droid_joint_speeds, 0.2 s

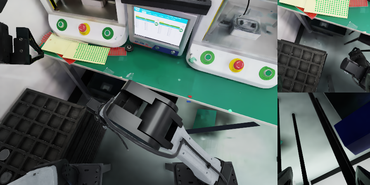R joints 58 142 78 -21 35 -66, 294 65 -126, 52 -25 -82, 75 59 30, 74. L joints 12 76 99 -84 5 12, 273 273 314, 49 1 -87, -2 -100 -2, 98. Camera 53 0 561, 43 -1 -90, -1 -100 0

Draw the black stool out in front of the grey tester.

[0.02, 0.52, 0.34, 0.09, 0.22, -0.57, 0.25, 0.00, 0.00, 0.00, 0.00, 0.00, 0.00, 0.00]
